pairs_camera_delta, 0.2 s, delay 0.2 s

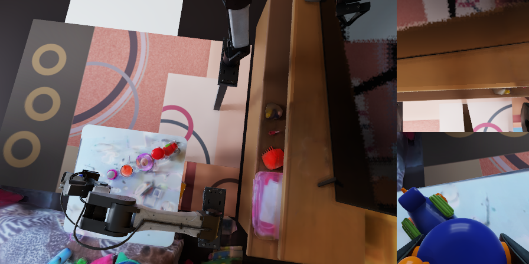R -522 217 938, -67 -5 74, 27 -94 18, 61. L 408 -344 564, 45 24 86, -14 97 -19, 98. Camera 1091, 0 -17 -99

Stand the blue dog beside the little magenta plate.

R: position x=+13 y=+5 z=+24 rotation rx=+0.3 ry=+2.8 rz=+0.9 grip=+21 | L: position x=+0 y=+0 z=+0 rotation rx=+0.0 ry=+0.1 rz=+0.0
